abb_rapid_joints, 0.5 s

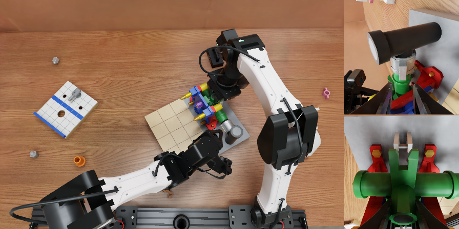R joints 14 121 109 -82 -15 75, 373 -109 135, -12 23 -97, -88 -48 0, 26. L joints -60 90 43 15 -15 90, 244 -109 132, 61 -59 -52, -25 48 -84, 25. Camera 25 33 888, 36 0 -93, 0 -100 0
T_ROB_R: MoveAbsJ [13.8,120.8,109.3,-81.9,-15.0,75.1], vmax, fine, tool0;
T_ROB_R: g_MoveTo 26.0;
T_ROB_L: MoveAbsJ [-60.3,90.4,43.1,14.8,-15.1,90.2], vmax, fine, tool0;
T_ROB_L: g_MoveTo 24.9;

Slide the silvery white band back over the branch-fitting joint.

T_ROB_R: g_MoveTo 0.0;
T_ROB_L: MoveAbsJ [-59.6,93.6,44.6,16.9,-14.9,90.1], vmax, fine, tool0;
T_ROB_L: g_MoveTo 24.4;
